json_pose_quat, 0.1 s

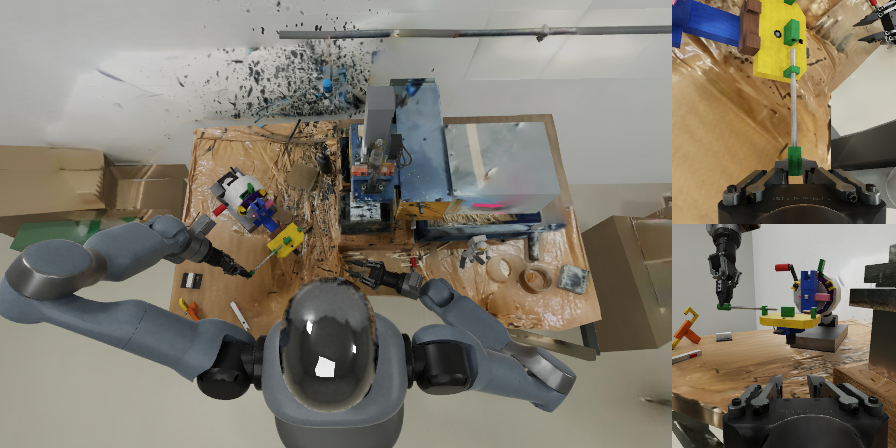R 300 -40 77, 36 92 -16, 93 -37 -1, 27. L 263 268 136, -16 -51 -84, -61 -62 50, 14. Camera -16 -15 1283, 36 1 -93, -1 -100 -1
{"right": {"position": [0.300, -0.040, 0.077], "rotation": [0.366, -0.631, -0.428, -0.534], "gripper": 0.027}, "left": {"position": [0.263, 0.268, 0.136], "rotation": [0.280, 0.900, -0.335, 0.014], "gripper": 0.014}}

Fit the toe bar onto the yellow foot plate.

{"right": {"rotation": [0.367, -0.630, -0.428, -0.534]}, "left": {"position": [0.265, 0.266, 0.135], "rotation": [0.280, 0.900, -0.334, 0.014], "gripper": 0.000}}
